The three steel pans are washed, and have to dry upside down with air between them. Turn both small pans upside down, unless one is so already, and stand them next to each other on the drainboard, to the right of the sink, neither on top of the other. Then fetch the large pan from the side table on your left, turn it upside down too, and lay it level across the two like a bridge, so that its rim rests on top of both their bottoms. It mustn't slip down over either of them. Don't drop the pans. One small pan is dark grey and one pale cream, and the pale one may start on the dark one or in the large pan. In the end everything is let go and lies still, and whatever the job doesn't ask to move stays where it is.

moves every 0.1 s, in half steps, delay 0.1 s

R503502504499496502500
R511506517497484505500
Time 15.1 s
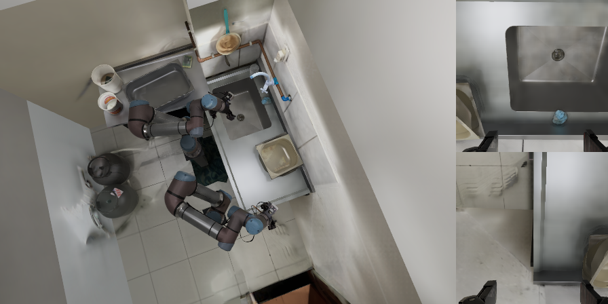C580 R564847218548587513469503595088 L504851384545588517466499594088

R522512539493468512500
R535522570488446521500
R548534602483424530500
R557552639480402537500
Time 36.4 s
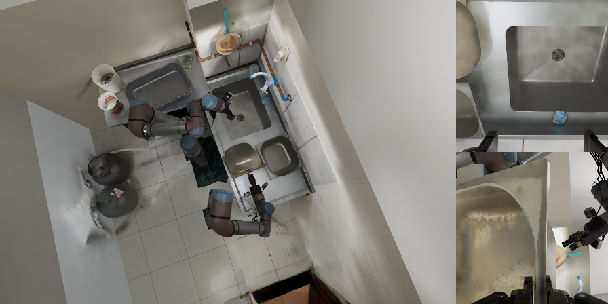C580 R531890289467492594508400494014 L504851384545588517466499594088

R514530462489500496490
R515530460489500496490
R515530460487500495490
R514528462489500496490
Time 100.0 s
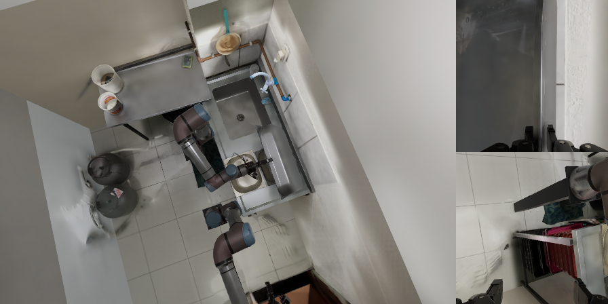C580 R555861110494591542485458589077 L568861302594499533499400501017

L466526488499500511483
L466526488499500511483
L464526487498500512482
L460528485498500512490
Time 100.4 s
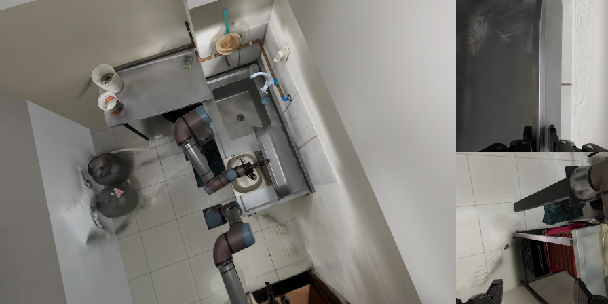C580 R555861110494591542485458589077 L565864301594503533503400502019

L459528484498500512490
L462526486498500512490
L462526486499500511490
L462526486499500511490
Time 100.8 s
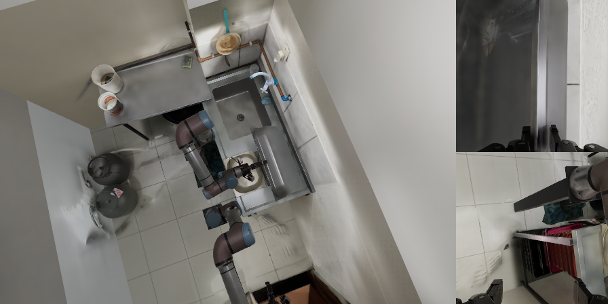C580 R555861110494591542485458589077 L559867299594509533508400504023

L460526485500502509490
L460528485500502509490
L459528484500502509490
L459530487500500509490
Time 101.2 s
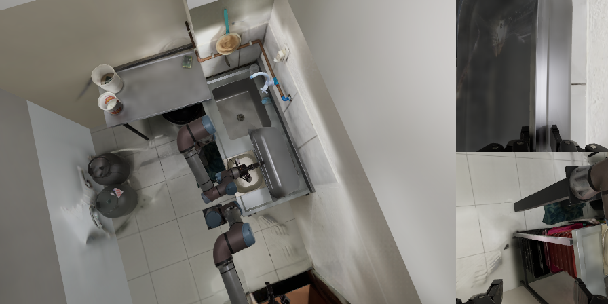C580 R555861110494591542485458589077 L555870297594512533511401505024

L462528486500500509490
L462528486501500507490
L462528486501500507490
L462530486501500507490
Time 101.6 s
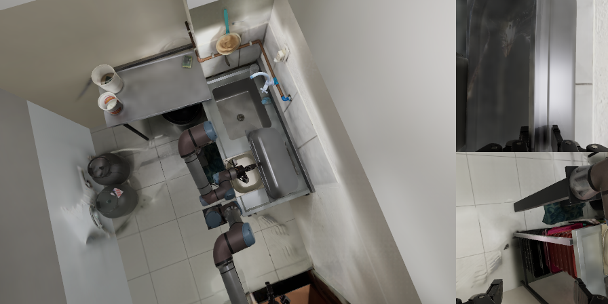C580 R555861110494591542485458589077 L551873296593515532514401506026

L462532486502500505490
L462532486
L462532486502500505490
L464530487
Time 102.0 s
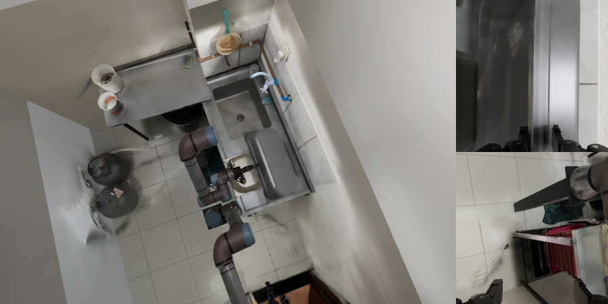C580 R555861110494591542485458589077 L546876294593517532516402507027

L466530488
L466532488
L466534488
L466536488501500503490
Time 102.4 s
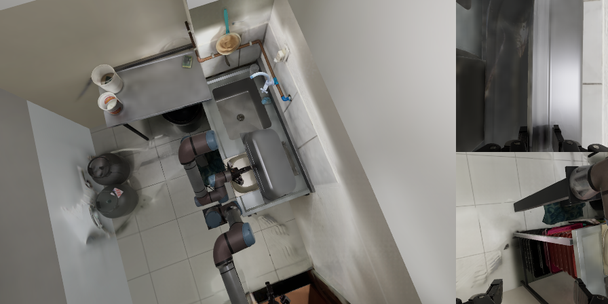C580 R555861110494591542485458589077 L542880293593519532518402507028

L466536488
L466536488
L466536488
L471530491
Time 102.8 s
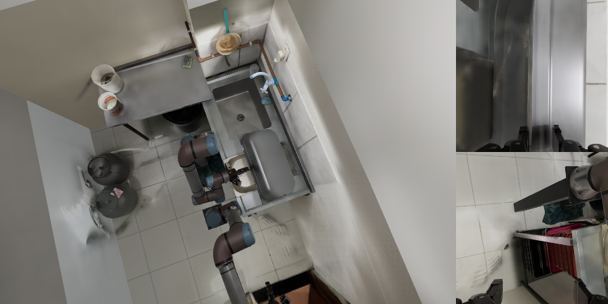C580 R555861110494591542485458589077 L538884291593520532518402507028

L473532492
L473534492501500503490
L474538490
L474540490
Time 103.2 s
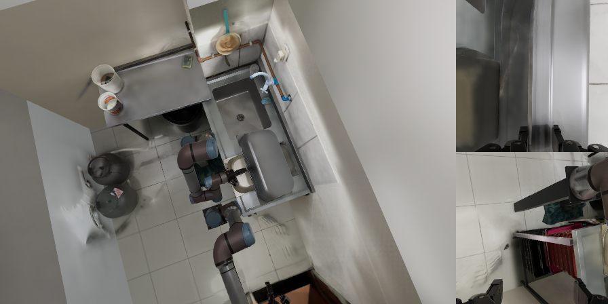C580 R555861110494591542485458589077 L534888290592520532519402508027

L474542490
L475538491503500504490
L477540492503500504476
L479542493503500504481
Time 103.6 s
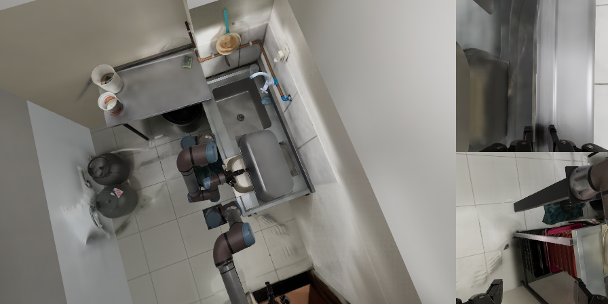C580 R555861110494591542485458589077 L532892289592521532519402508014

L479544493503502504491
L481546494501502503494
L482540495501502503494
L482542495501500503494
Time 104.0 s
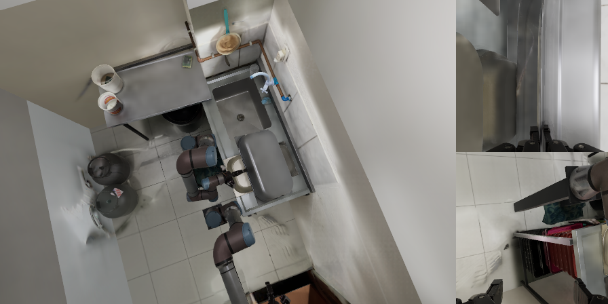C580 R555861110494591542485458589077 L529898288592522532521403508006

L484542496
L482544495500500504494
L482546495
L483546493
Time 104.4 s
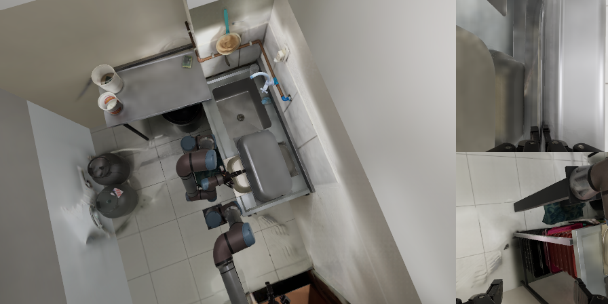C580 R555861110494591542485458589077 L527902288592524532522403508006

L483548493500500504495
L487536495
L489538496499500506495
L490538497500500509495
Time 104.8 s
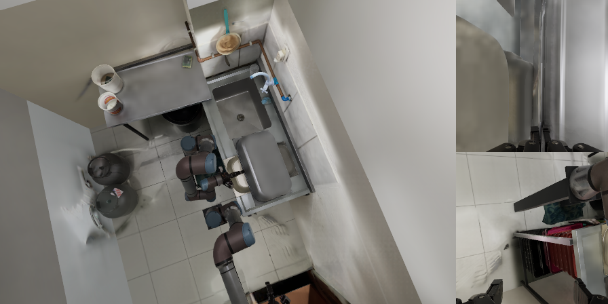C580 R555861110494591542485458589077 L526908287591525532524403509005

L489542496499500511495
L489546496498500512496
L489548496498500512496
L489550496497500514514
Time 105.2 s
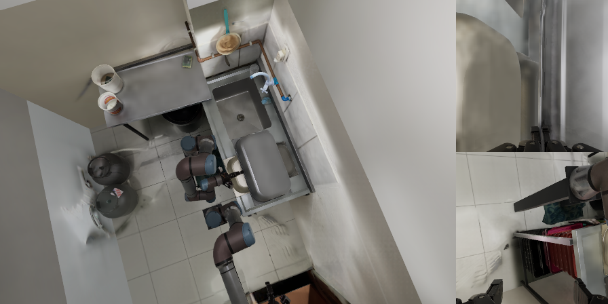C580 R555861110494591542485458589077 L524913287590529532528404510004

L489550496495500518500
L489544496495502518500
L490534497496502516510
L490524497496500516500
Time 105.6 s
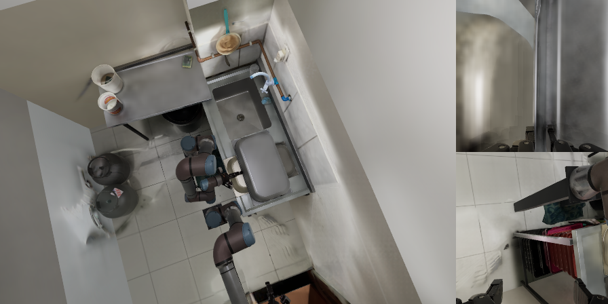C580 R555861110494591542485458589077 L523919286588536531534407512017

L485506494499500511504
L479492493498500508500
L469464490500500504514
L461442488501500503514
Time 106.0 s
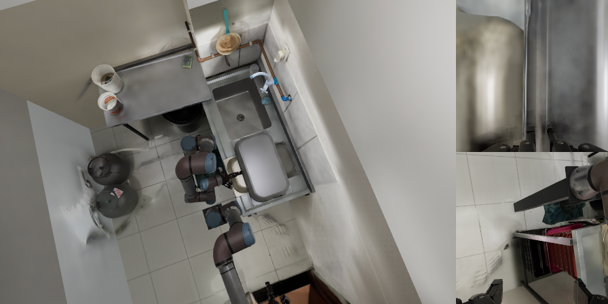C580 R555861110494591542485458589077 L521920286586541530538409514017

L457408487501500503521
L457382487501500503519
L465354490500500509530
L473334492497500514530
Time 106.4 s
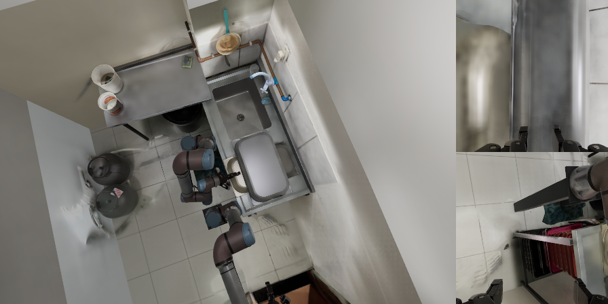C580 R555861110494591542485458589077 L517911284586542530540409514034

L486326497495500522528
L495322502492500527527
L502336505491500529522
L505352507491500529518
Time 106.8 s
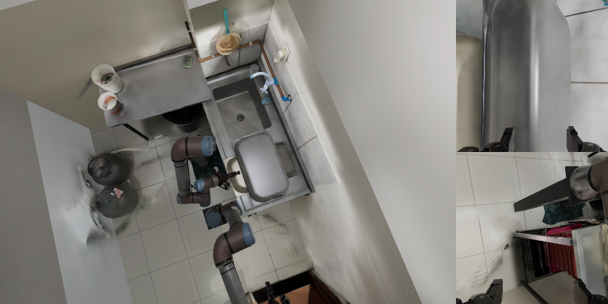C580 R555861110494591542485458589077 L514888282581551528548414517068

L505392507495500522508
L503430506496500516507
L502460505498500508500
L502480505
